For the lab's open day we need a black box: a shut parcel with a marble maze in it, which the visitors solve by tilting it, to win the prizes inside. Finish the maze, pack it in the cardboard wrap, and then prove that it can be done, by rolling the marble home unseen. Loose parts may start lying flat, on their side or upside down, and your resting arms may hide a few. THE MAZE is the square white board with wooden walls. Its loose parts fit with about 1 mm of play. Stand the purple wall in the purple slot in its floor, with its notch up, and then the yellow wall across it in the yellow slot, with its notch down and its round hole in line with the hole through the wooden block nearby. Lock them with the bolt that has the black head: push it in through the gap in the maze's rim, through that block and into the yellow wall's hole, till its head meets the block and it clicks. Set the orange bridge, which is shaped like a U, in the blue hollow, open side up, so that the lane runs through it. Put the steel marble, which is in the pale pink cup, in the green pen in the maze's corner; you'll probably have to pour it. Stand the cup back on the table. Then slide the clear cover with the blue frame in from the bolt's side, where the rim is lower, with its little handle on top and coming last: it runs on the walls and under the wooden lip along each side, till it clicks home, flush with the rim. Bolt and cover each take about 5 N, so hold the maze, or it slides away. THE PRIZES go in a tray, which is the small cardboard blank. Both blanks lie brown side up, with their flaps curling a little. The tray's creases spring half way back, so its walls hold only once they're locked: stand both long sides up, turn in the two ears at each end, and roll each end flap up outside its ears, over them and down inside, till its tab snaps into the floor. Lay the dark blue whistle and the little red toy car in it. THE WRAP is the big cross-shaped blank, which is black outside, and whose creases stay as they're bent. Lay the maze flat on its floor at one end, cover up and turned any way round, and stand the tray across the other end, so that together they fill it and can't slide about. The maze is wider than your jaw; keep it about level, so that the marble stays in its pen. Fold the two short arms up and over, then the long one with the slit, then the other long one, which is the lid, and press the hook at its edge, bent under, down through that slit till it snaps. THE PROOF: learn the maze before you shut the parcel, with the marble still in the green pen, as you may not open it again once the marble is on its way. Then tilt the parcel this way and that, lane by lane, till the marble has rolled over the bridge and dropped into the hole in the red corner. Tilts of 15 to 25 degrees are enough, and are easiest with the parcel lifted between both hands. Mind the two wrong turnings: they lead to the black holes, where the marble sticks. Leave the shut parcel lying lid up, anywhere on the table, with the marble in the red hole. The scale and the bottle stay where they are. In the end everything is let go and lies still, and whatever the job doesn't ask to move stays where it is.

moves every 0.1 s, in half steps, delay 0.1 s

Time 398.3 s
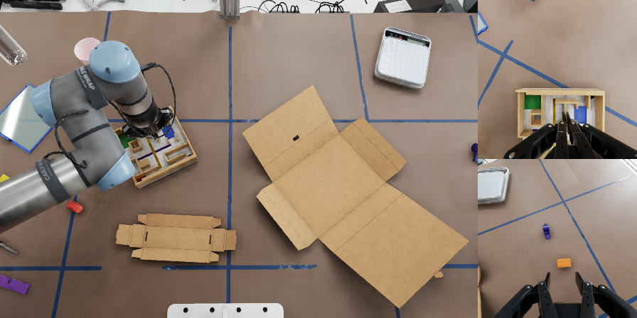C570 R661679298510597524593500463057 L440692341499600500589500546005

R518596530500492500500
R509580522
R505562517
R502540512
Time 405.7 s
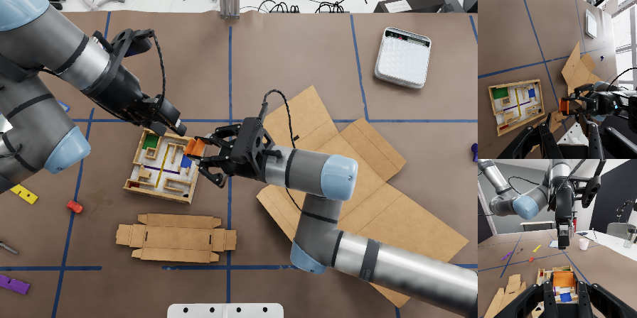C570 R471651316412536532534500594040 L465641319555581481576441472061

hold
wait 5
L511516496500502500484
L523532493500502500484
L531544491500502500484
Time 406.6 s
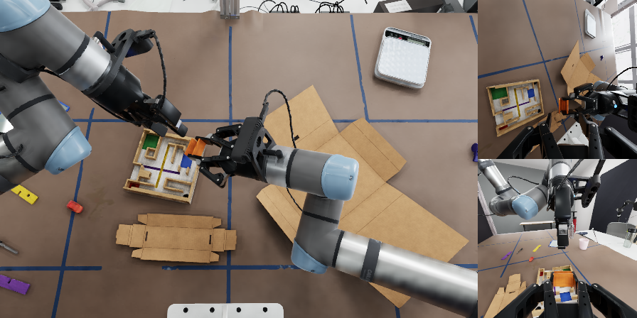C570 R472651316412536532534500594040 L466640319555581481576441472061

L535552491
L534552489
L534554489
L529544491
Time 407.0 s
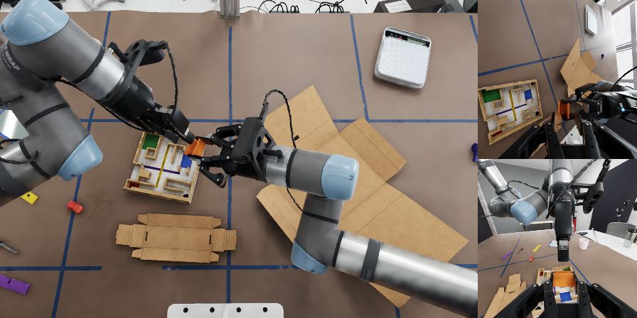C570 R472651316412536532534500594040 L470646317555581480575441471045

L523536493
L513526496
L508516500
L503510501500500500460
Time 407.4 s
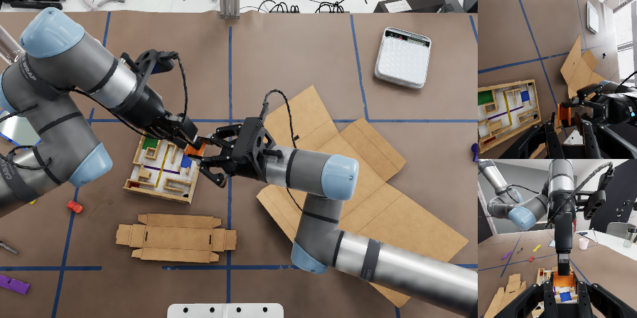C570 R472651316412536532534500594040 L473650316555581480575441471045

L501506502500500500460
L501504502500500500460
hold
L498504501500498500468
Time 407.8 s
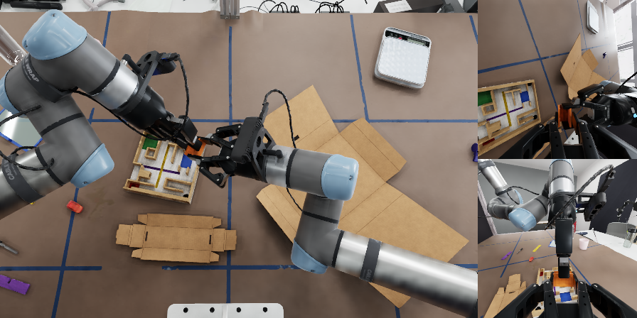C570 R472651316412536532534500594040 L474651316556581480575441471032

L498500501500500500473
L498500501500500500473
L498500501500500500473
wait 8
R499500498500500500519
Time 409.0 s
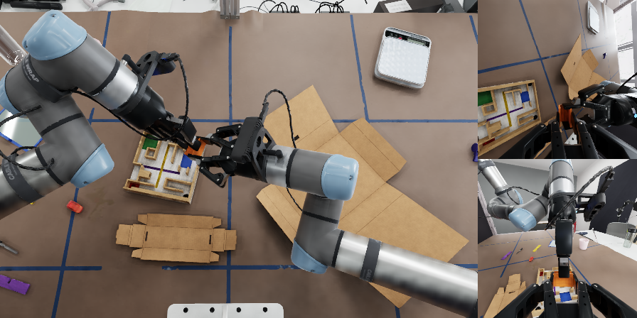C570 R472651317412536532534500594040 L473651316556581480575441471027

R499500498500500500519
R500500500500500500519
R500500500500500500519
R500500500500500500513
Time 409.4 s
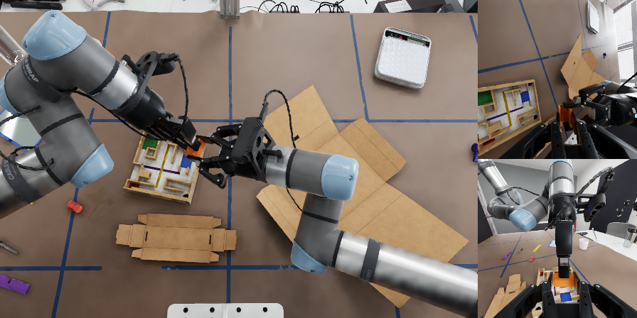C570 R472651316412536532534500594052 L473651316556581480575441471027

hold
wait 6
R540486488
R580470473
R623470472500500500482 L490496503502498506490
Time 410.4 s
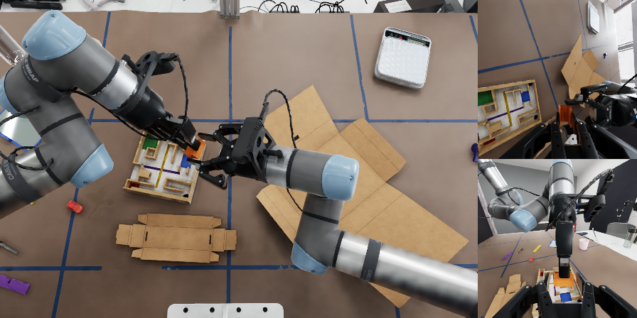C570 R473650316412536532534500594059 L473651316556581480576441471027

R654474475500500500482 L480492508504498511490
R627480484500500500482 L470522518510492532490
R589488491 L460554525514488552490
R553492496 L455586531520482571490
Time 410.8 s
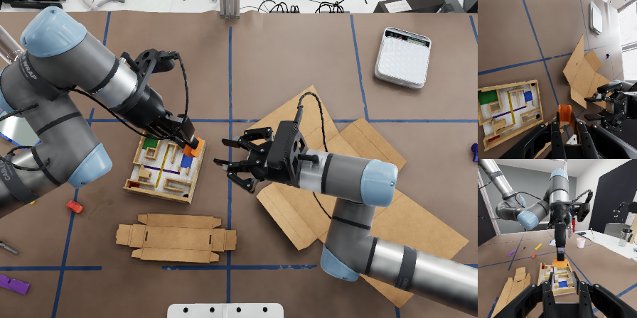C570 R487647313412536532534500594042 L471652318551584482579446472027

R527496500 L455608531522480585490
R515498500 L454620529523480587490
R509500501 L456626526522482583490
R504500501 L465632517518488564490
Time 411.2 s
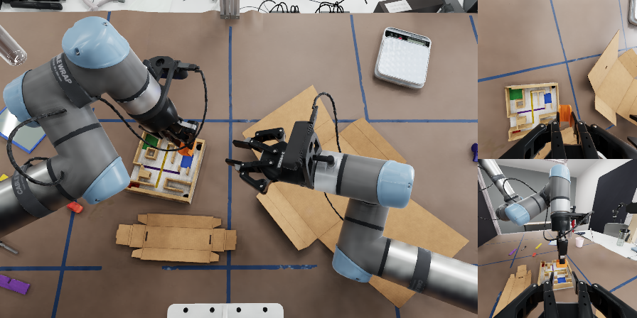C570 R492647312412536532534500594041 L467664322523597494594476476027

L474638510512492545490
L485606505506496525490
L492574500502498514490
L497544499502500506490
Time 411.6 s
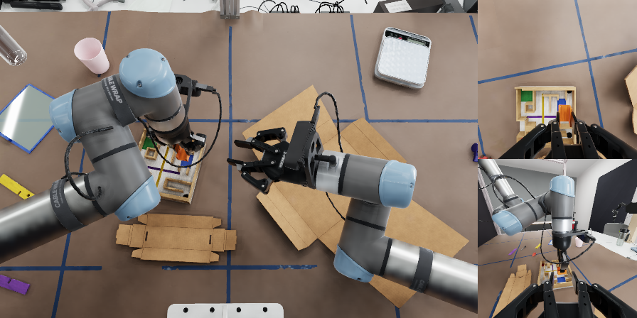C570 R493647312412536532534500594041 L463679324502600500598498479027

L499522498
L501512497
L501506497
L501504497
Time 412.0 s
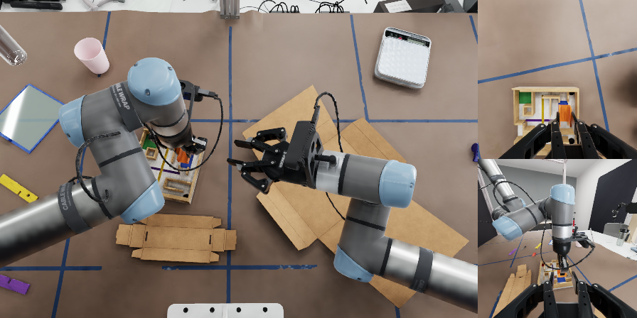C570 R493647312412536532534500594041 L463682324500600501598500479027

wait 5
L497502499
L497506499500498500490
L497510499
L497512499
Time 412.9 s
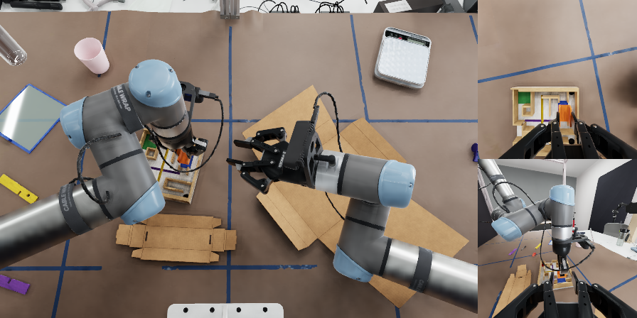C570 R492647312412536532534500594041 L463683324500600501598500479027

L497516499
L497518499
L497520499
L497522499
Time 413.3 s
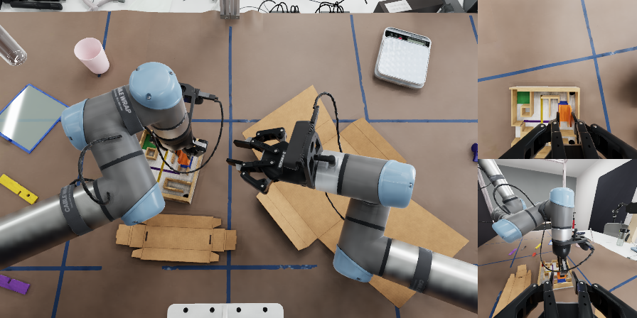C570 R492647312412536532534500594041 L463684324500600501598500480027

L498530501
L498538501
L498536501
L498534501
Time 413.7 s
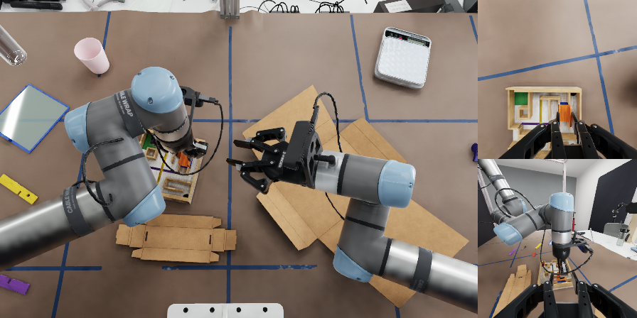C570 R492647312412536532534500594041 L463688324500600501598500480027

L500524500
L500514500
L500508500
hold
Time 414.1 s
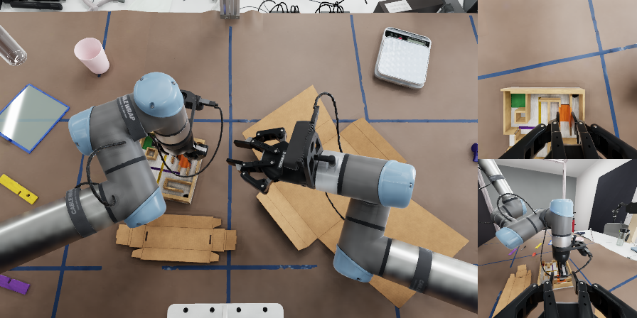C570 R492647312412536532534500594041 L463691324500600501598500480027

hold
hold
hold
L500500500500498500514
L500500500500498500508
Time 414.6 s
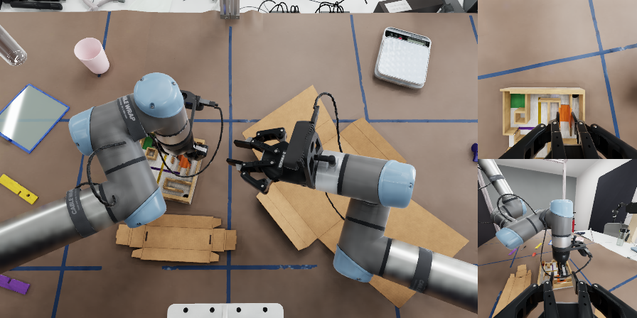C570 R493647312412536532534500594041 L463691324500600501598500480027

L500500500500498500508
L500500500500500500508
L500500500500500500506
hold
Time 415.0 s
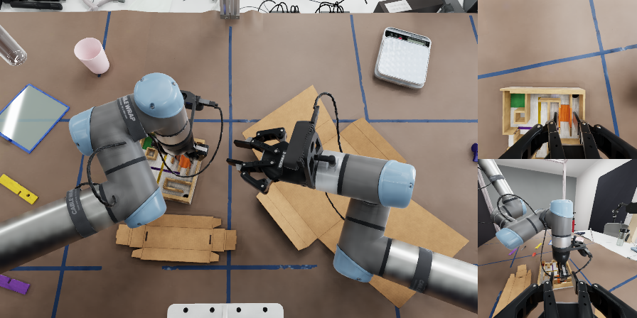C570 R492647312412536532534500594041 L463691324500600501598500481036

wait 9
L500472500
L500444500
L494406495500508500525
L487378491500516500525
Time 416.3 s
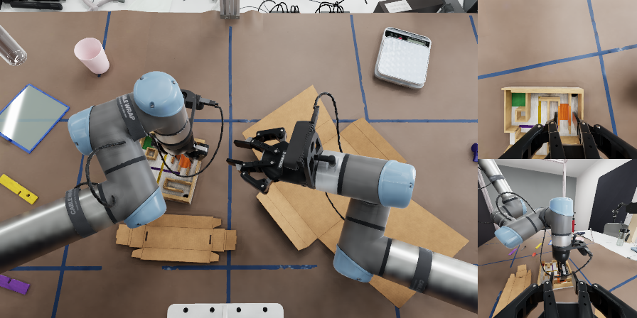C570 R492647312412536532534500594041 L463689323500600501598500480035

L462366472500532500525
L440360454500548500525
L403392423500560500512
L373424401500568500500
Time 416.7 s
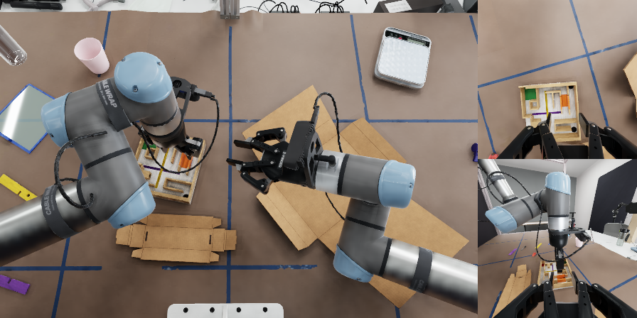C570 R492647312412536532534500594041 L459674321500600501595500469060

L350456381500572500500
L336476371500574500500
L330488362500574500500
L327494359500574500500
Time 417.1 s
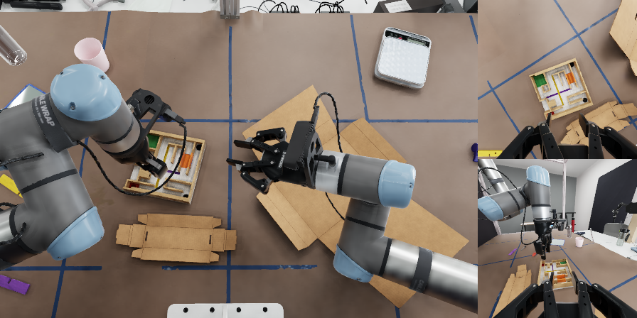C570 R492647312412536532534500594041 L445667310500600501584500446060

L326494357500574500500
L326496357500574500500
L326496357500574500500
L327496359500576500500
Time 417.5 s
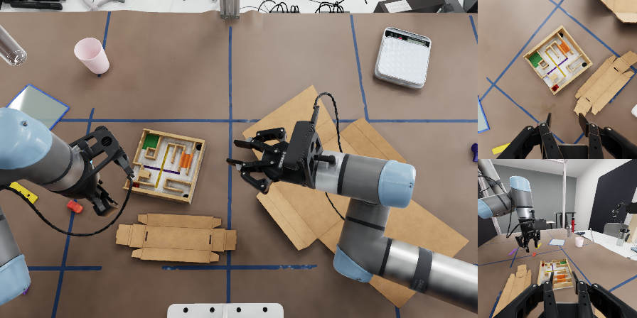C570 R492647312412536532534500594041 L422667291501600500561500420060

L327494359500576500500
L328494358500576500500
L328494358500576500500
L327494359500574500500
